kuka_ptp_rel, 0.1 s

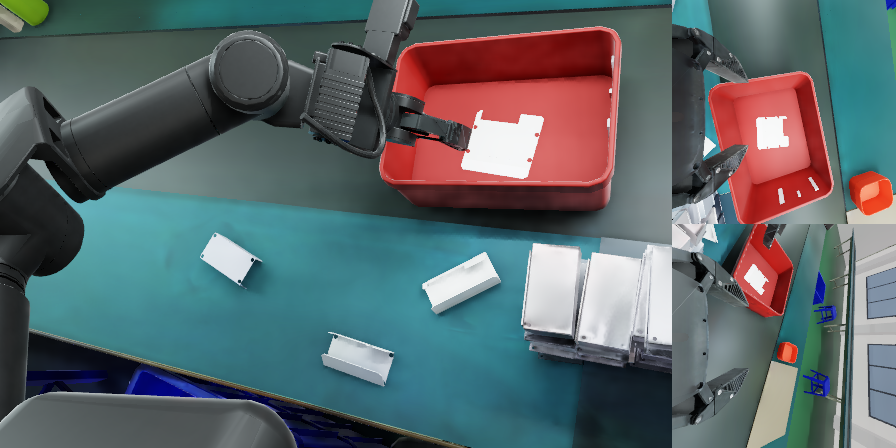R joints 3 -20 -19 -138 -3 77 36, 483 -324 208, 78 23 -59, 28 -96 -1, 108. L joints 95 154 80 -81 138 40 55, 517 59 114, 27 -7 -96, -25 -97 0, 108. Camera 145 -202 854, 28 44 -85, 14 -90 -41

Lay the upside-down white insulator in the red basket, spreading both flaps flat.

L: PTP_REL {A1 -0.27, A2 -1.40, A3 -0.16, A4 -0.93, A5 -0.04, A6 1.39, A7 -0.26}
